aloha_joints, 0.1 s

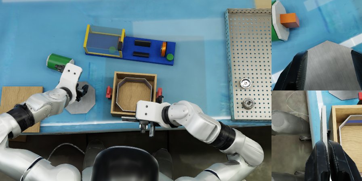R joints -55 -59 37 -38 55 59 39, 198 -11 131, -5 70 -71, 100 3 -4, 4. L joints -72 85 -91 -17 -105 21 19, 305 189 57, 54 -17 -83, -29 -96 1, 48. Camera 81 -17 955, 24 2 -97, 10 -99 0
[-1.263, 1.486, -1.583, -0.300, -1.836, 0.366, 0.329, 0.56, -0.964, -1.036, 0.647, -0.664, 0.968, 1.033, 0.684, 0.05]

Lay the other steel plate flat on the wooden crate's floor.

[-1.263, 1.487, -1.583, -0.301, -1.836, 0.366, 0.330, 0.55, -0.959, -1.024, 0.682, -0.634, 0.907, 0.998, 0.700, 0.00]
